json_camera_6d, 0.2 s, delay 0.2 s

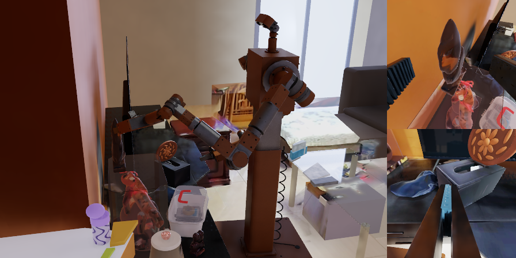R 53 181 2293, -93 37 -7, -20 -33 92, 0. L -275 -5 1542, -62 18 77, 73 -24 64, 88. Camera 1106, 0 -94 -34
{"right": {"position": [0.053, 0.181, 2.293], "rotation": [-0.319, -0.867, -0.383, -0.201, -0.334, 0.921], "gripper": 0.000}, "left": {"position": [-0.275, -0.005, 1.542], "rotation": [-0.295, -0.955, -0.019, 0.729, -0.238, 0.642], "gripper": 0.088}}

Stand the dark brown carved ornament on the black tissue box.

{"right": {"position": [0.071, 0.155, 2.300], "rotation": [-0.305, -0.878, -0.370, -0.156, -0.337, 0.928], "gripper": 0.000}, "left": {"position": [-0.275, -0.005, 1.542], "rotation": [-0.295, -0.955, -0.019, 0.729, -0.238, 0.642], "gripper": 0.088}}
